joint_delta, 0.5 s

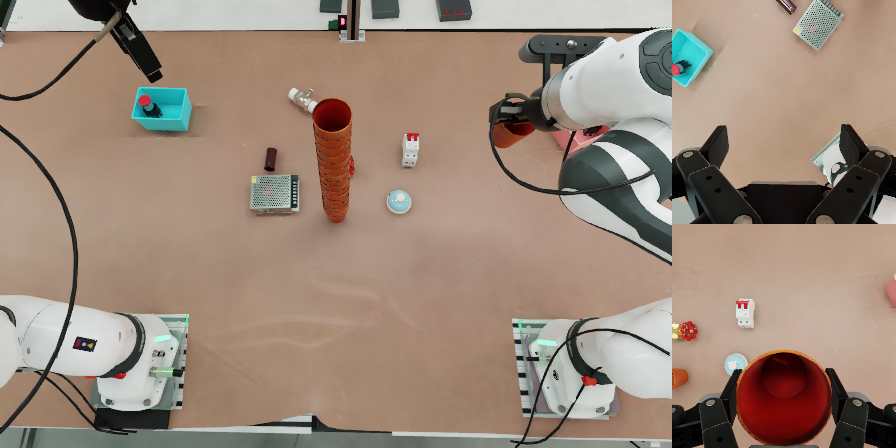R joints 26 -37 9 -142 -9 127 40, 391 -293 413, 43 3 -90, -1 -100 -4, 68. L joints -9 -16 -12 -97 0 80 29, 409 348 547, 2 4 -100, -78 -63 -4, 88. Camera -39 29 1061, 32 2 -95, 1 -100 -1

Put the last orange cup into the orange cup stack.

R603613501735561431285460 L499491515489475513527501
